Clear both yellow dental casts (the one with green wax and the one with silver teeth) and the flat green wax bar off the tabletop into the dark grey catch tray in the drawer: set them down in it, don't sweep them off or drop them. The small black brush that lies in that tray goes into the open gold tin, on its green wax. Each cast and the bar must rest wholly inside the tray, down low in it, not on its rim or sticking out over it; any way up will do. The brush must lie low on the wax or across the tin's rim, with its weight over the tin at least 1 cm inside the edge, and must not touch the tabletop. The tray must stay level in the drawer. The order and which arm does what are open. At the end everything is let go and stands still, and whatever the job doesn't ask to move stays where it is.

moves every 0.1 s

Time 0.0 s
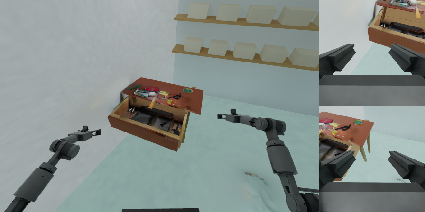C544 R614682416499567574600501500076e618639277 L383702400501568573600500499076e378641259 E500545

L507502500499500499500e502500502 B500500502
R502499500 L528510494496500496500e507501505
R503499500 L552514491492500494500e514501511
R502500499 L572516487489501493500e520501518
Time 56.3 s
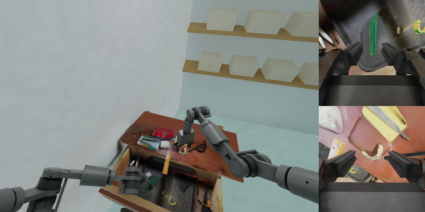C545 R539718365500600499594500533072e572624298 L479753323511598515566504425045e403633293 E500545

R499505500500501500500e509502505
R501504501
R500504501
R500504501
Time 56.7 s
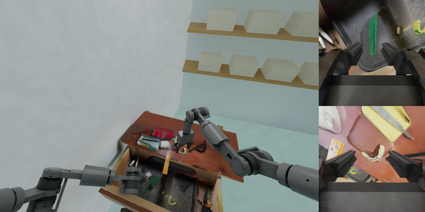C545 R539721365500600499595501532072e574624299 L479753323511598515566504425045e403633293 E500545

R500503500501501500500
R500503500
R500503500e506500505
R500502501e507499507
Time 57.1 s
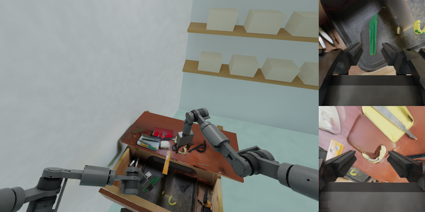C545 R538722365499600500595501531072e575625299 L479753323511598515566504425045e403633293 E500545

R500503500
R500504501
R500504501
R500503500
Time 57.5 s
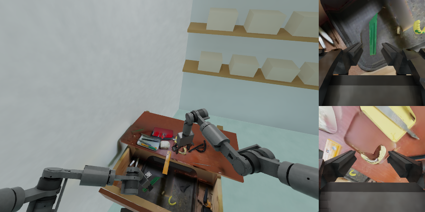C545 R539724365500600500595500531072e576625300 L479753323511598515566504425045e403633293 E500545

R500502500
hold
Re503498504
Re503498504
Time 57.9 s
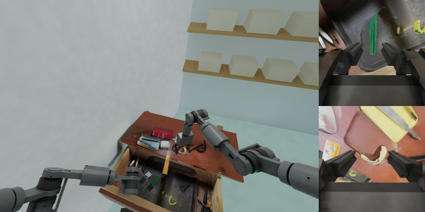C545 R538725365500600500595500531072e577625300 L479753323511598515566504425045e403633293 E500545

hold
hold
hold
hold
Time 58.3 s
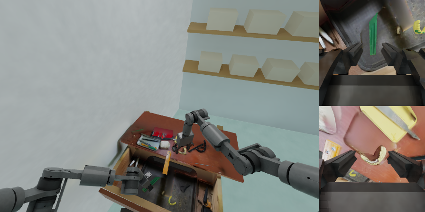C545 R539725365500600500595500531072e577625300 L479753323511598515566504425045e403633293 E500545

hold
hold
R500500500500500500495
R500500500500500500495
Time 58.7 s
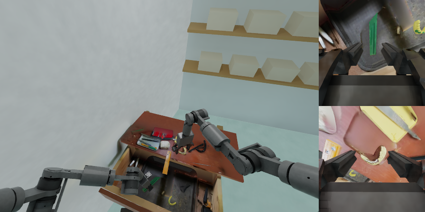C545 R539725365500600500595500531071e577625301 L479753323511598515566504425045e403633293 E500545

R500500500500500500495
R500500500500500500491
R500499500500500500491
R500499500500500500491
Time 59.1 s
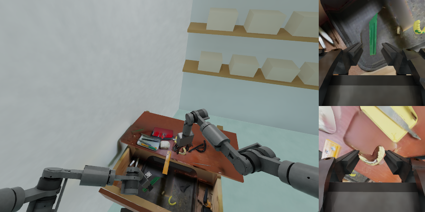C545 R539725365500600500595500531058e577625301 L479753323511598515566504425045e403633293 E500545

R500500500500500500491
R500500500500500500491
R500499500500500500491
R501500500500500500495
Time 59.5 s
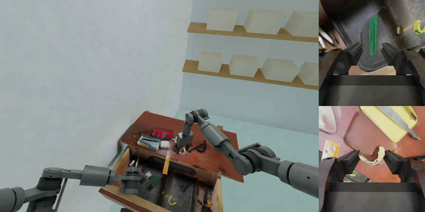C545 R539725365500600500595500531057e577625301 L479753323511598515566504425045e403633293 E500545

R500494500500500500495
R500489500500500500495
R500488499499500500506
R500487500
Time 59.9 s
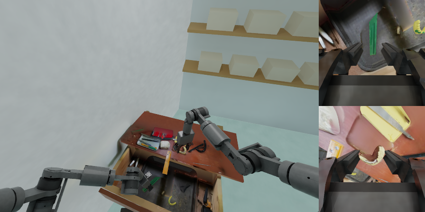C545 R539721365500600499595500531057e577625301 L479753323511598515566504425045e403633293 E500545

R500487500
R500487501
R500493500
hold
